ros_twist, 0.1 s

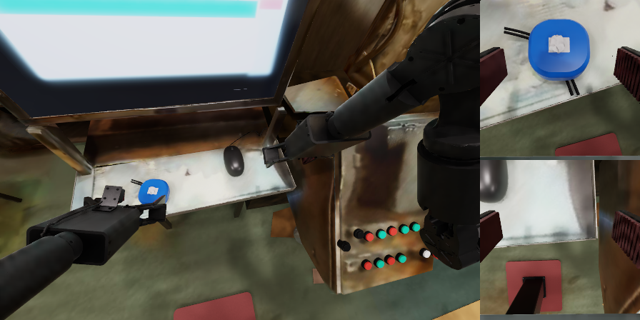R 501 -235 124, 27 0 -96, -3 -100 -1, 86. L 478 107 80, 55 -14 -82, -25 -97 -1, 84. Camera 293 -39 544, 47 -18 -86, -19 -98 10

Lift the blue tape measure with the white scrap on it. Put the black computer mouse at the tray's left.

right_twist: {linear: {x: 0.147, y: 0.222, z: -0.114}, angular: {x: 0.02, y: -0.54, z: 0.01}}
right_gripper: {position: 0.086}
left_twist: {linear: {x: 0.000, y: 0.000, z: 0.000}, angular: {x: 0.00, y: 0.00, z: 0.00}}
left_gripper: {position: 0.085}
